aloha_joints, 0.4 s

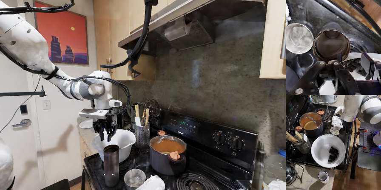R joints 18 -26 -2 -154 -2 129 -15, 365 104 215, 0 0 -100, -52 85 0, 37. Camera 145 -452 518, 64 75 -12, 76 -65 0
[0.315, -0.450, -0.035, -2.689, -0.040, 2.251, -0.255, 0.43]

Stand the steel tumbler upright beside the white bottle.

[0.317, -0.384, -0.038, -2.735, -0.042, 2.360, -0.253, 0.43]
